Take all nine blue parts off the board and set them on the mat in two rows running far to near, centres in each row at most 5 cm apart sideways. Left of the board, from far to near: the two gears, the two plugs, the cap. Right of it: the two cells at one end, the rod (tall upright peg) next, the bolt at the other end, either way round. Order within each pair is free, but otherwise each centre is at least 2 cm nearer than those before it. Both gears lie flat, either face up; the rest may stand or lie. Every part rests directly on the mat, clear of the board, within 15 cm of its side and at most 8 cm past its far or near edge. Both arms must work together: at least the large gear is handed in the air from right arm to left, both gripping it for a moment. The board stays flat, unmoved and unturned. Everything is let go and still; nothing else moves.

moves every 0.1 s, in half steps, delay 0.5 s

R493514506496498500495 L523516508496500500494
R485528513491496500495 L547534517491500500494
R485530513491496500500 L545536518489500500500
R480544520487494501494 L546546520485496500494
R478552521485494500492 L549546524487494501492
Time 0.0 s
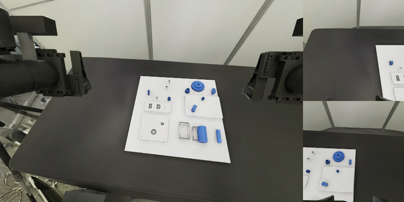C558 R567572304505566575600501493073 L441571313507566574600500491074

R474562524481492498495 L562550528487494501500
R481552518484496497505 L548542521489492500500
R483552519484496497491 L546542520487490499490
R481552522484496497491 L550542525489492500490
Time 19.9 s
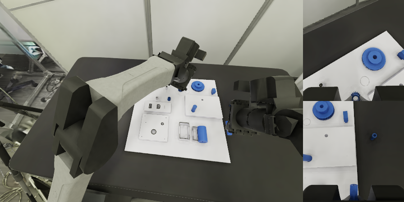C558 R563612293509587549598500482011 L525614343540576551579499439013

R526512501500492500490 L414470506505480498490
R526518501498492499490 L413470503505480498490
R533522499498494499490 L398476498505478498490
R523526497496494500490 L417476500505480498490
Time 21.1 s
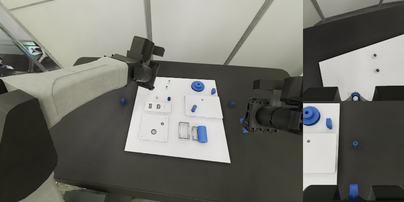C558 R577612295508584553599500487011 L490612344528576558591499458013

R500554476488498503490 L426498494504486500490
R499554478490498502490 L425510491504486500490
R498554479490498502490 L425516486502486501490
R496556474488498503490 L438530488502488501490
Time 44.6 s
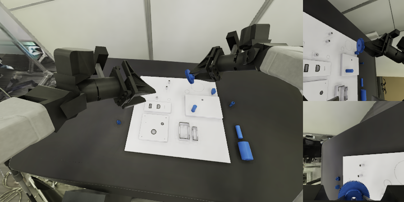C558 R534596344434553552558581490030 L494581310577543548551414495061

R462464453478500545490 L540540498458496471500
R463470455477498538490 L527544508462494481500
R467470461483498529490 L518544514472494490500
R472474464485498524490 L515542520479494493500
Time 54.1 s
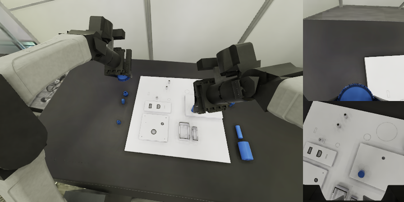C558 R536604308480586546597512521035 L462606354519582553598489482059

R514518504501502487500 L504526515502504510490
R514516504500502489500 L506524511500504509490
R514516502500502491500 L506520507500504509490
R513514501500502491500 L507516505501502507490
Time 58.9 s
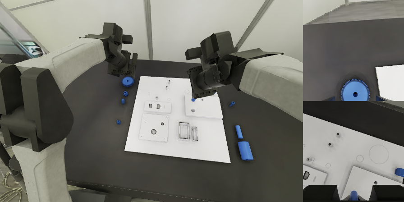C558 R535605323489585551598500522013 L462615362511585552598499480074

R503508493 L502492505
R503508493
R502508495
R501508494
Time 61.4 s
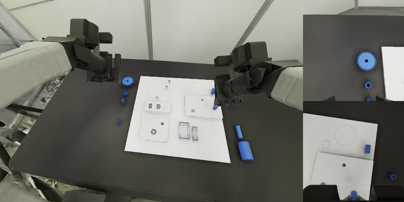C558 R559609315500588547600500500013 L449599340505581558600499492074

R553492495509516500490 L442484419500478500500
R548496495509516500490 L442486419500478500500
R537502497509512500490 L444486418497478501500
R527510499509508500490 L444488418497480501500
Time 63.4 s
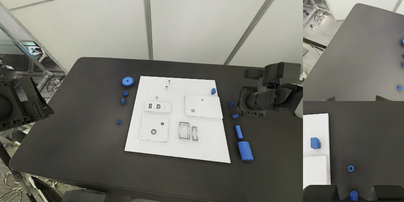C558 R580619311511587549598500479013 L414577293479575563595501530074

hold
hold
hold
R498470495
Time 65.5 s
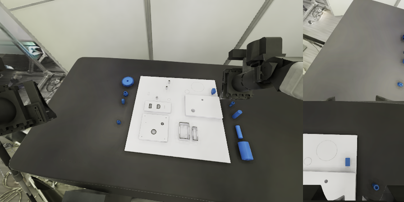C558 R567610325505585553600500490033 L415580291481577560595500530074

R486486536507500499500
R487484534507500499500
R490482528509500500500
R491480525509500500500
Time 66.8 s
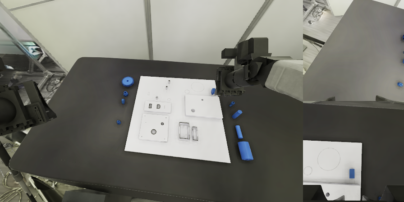C558 R564612331504584555600500492033 L415580291481577560595500530074

hold
hold
R502518516
R503538532
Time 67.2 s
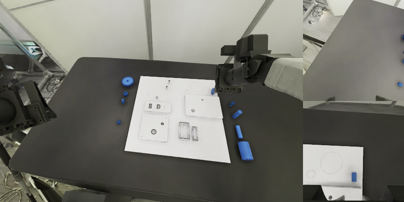C558 R564611332505582556600500492033 L415580291481577560595500530074

R505552539
R504558535
R504544530
R506530527
R505512518
R505504509
R504502502
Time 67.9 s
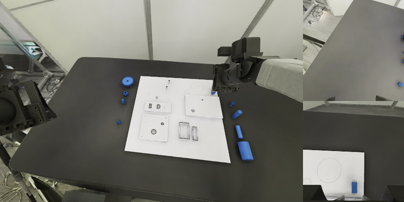C558 R564618339505582556600500492033 L415580291481577560595500530074

R504502500
R504502500
R503502499
R503502499498500499467
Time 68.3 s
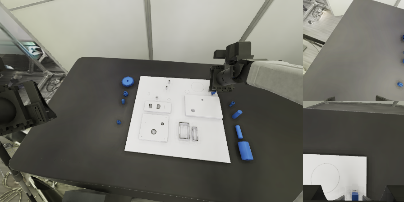C558 R564621342505582556600500492033 L415580291481577560595500530074

R501502498497500501467
R501502498500500500482
R499504497498500499491
R499504497497500501491
R502504496497500501491
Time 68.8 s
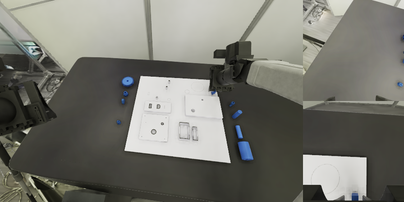C558 R564621342505582557600500492018 L415580291481577560595500530074

R500490500
R498478504
R501456513
R502438521
R501436522
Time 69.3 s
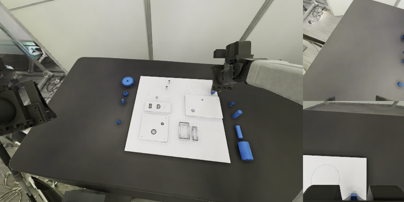C558 R564621342505582556600500492009 L415580291481577560595500530074

R500442520
R500466511
R501486507
hold
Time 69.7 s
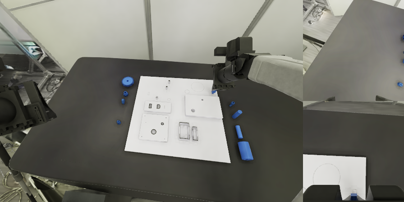C558 R564616342505584554600500492009 L415580291481577560595500530074

hold
hold
hold
hold
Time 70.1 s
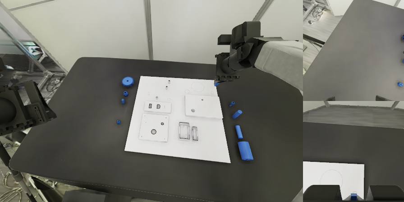C558 R564609345505583556600500492009 L415580291481577560595500530074

hold
hold
hold
hold
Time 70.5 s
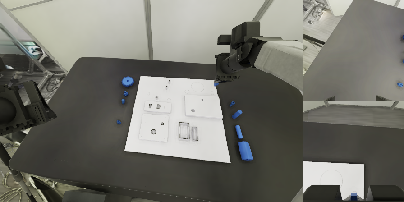C558 R564609345505583556600500492009 L415580291481577560595500530074

R472500494501492498491
R443500486501484498491
R439500484500484500491
R419500475500478500491
R413494470502476501491
R405488467503472499491
R426476474504478500491
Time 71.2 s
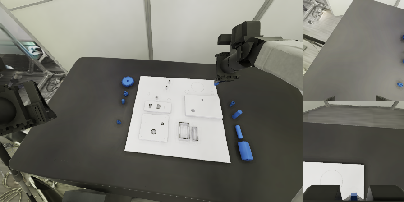C558 R563609345504583556600500493009 L415580291481577560595500530074

R425466478508478501491
R424466475508476501491
R413470470506474501491
R426474474505478502491
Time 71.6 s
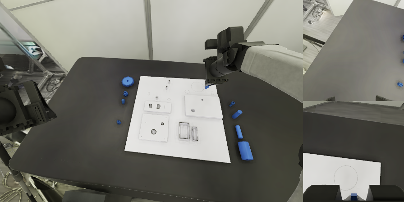C558 R551613342499585553600500503009 L415580291481577560595500530074

R425476471505478502491
R423474470505476502491
R415474469506474501491
R429472473506478501491
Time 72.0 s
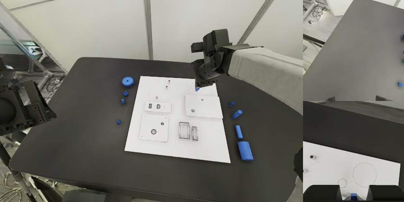C558 R542612341494584554599499512009 L415580291481577560595500530074

R425472471505476502491
R423472472505476502491
R414470473505474502491
R427472477505478502491
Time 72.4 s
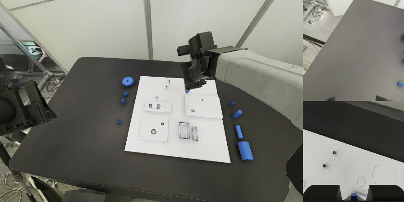C558 R530612338489584553598500522009 L415580291481577560595500530074

R424470479507478503491
R420474482507476503491
R410476480505474502491
R427480483504478502491
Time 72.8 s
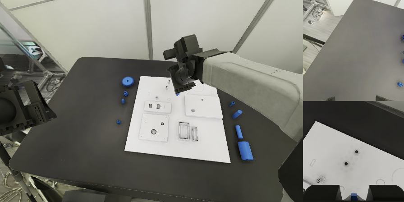C558 R517613334483584551594499534009 L415580291481577560595500530074

R424494479501476503491
R423504477500476500491
R413506474500474500491
R427502477500478500491
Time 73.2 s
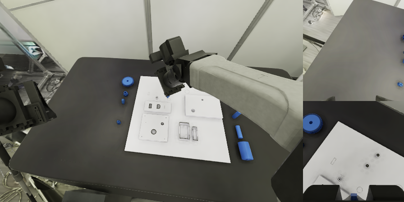C558 R506609332477583551590499543009 L415580291481577560595500530074

R424498475500476500491
R423496477500476500491
R411498478502474501491
R427500477499478502491
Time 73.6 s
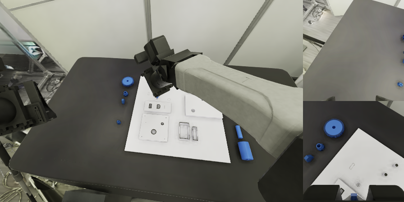C558 R496609330472583549586499551009 L415580291481577560595500530074

R426504474499476502491
R424504475500476500491
R412504476502474501491
R428504475500476500491
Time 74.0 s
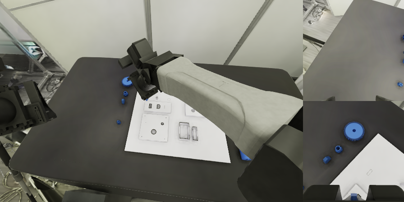C558 R483608327466583545579499561009 L415580291481577560595500530074

R427516472500476500491
R428528475500476500491
R436532481500480500491
R451550476498482499491
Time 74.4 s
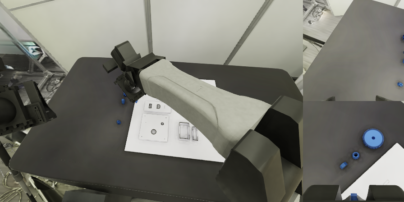C558 R472609325462583541573499568009 L415580291481577560595500530074

R465560480500486500491
R478556486500490500491
R494564478495492496491
R498556475493494495491
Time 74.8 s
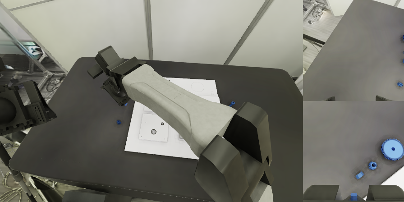C558 R461612323458582538566499575009 L415580291481577560595500530074

R498542475493494495491
R497530477495494496491
R496522479495494498491
R496522479495494498491
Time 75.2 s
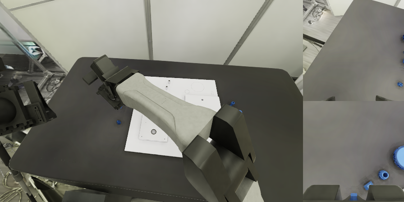C558 R457617323455581538563499577009 L415580291481577560595500530074

R496522479495494496491
R497520481497494497520
R498514486499496497520
R499506493498498499518
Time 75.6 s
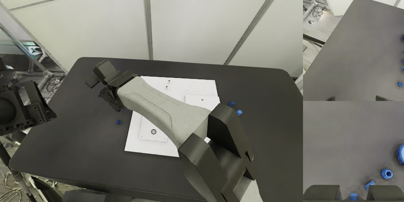C558 R457620323455581537563499578009 L415580291481577560595500530074

hold
R500494504
R500494504
R500494504
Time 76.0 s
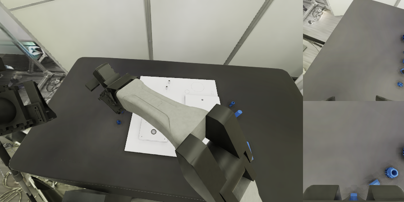C558 R457623320456583534561500579030 L415580291481577560595500530074

R500494504
R507474499
R515454491
R524418485
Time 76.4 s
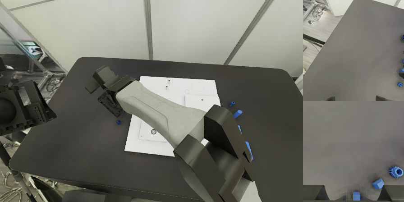C558 R457624319456583534561500579029 L415580291481577560595500530074

R534380478507500505500
R536346474509500509500
R537332477510500511500
R532354481511500509500
R530384487509502509500
R519420497508502508500
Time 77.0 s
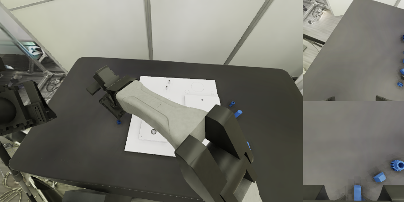C558 R461622315459586530561501580029 L415580291481577560595500530074

R511440505508502508500
R507446510509502509500
R505446509509502509500
R505446509509502509500
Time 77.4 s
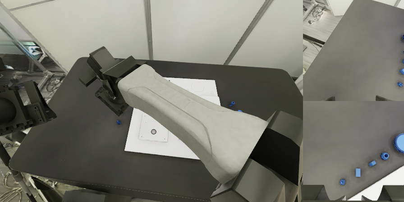C558 R465603311458585531560501580029 L415580291481577560595500530074

R505446509509502509500
R503450508508502508500
R502464505507500505500
R499482502
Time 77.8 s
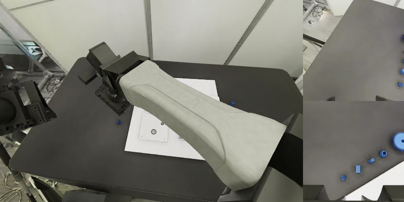C558 R466602310458586531560501580029 L415580291481577560595500530074

hold
R500508500
R500510500
R500508500
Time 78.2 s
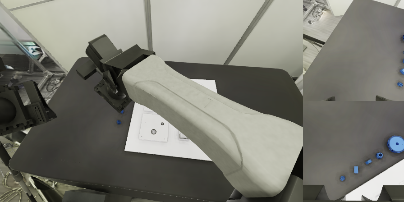C558 R467595311455583534561500579029 L415580291481577560595500530074

R500508500
R500508500
R500508500
R498508499
R500508500
R500508500
R498508499
R500508500
R500508500
R500506500
R500506500
R500506500
R500506500
R500506500
R500506500
R500506500
R500504500
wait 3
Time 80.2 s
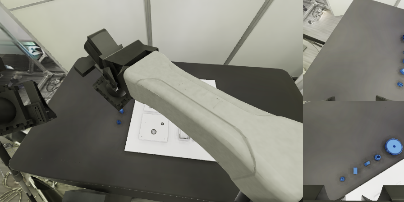C558 R467594311455582535560499580029 L415580291481577560595500530074

hold
hold
hold
hold
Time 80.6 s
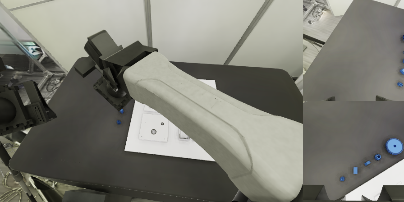C558 R467595311455583534560500580029 L415580291481577560595500530074

done
